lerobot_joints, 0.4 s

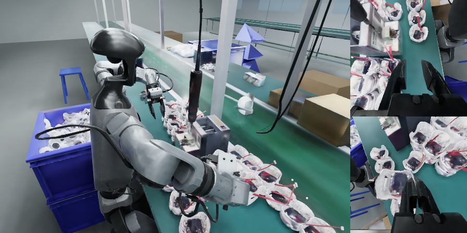R joints -43 -107 71 -3 73 -6 57, 214 -234 114, 22 67 -71, 85 -49 -20, 5. L joints -94 117 -87 -37 -50 9 -62, 174 139 162, 2 -61 -79, -99 9 -9, 31. Camera -50 -572 583, 34 80 -50, 92 -39 0
{"right_j1.pos": -43.5, "right_j2.pos": -106.7, "right_j3.pos": 71.4, "right_j4.pos": -2.6, "right_j5.pos": 73.0, "right_j6.pos": -6.3, "right_j7.pos": 57.0, "right_grip.pos": 6, "left_j1.pos": -94.3, "left_j2.pos": 116.6, "left_j3.pos": -86.9, "left_j4.pos": -36.8, "left_j5.pos": -49.9, "left_j6.pos": 9.3, "left_j7.pos": -62.1, "left_grip.pos": 39}

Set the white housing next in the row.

{"right_j1.pos": -39.7, "right_j2.pos": -104.1, "right_j3.pos": 74.8, "right_j4.pos": 9.1, "right_j5.pos": 76.8, "right_j6.pos": -14.9, "right_j7.pos": 64.1, "right_grip.pos": 0, "left_j1.pos": -93.5, "left_j2.pos": 118.8, "left_j3.pos": -88.0, "left_j4.pos": -30.6, "left_j5.pos": -48.2, "left_j6.pos": 5.5, "left_j7.pos": -66.7, "left_grip.pos": 40}
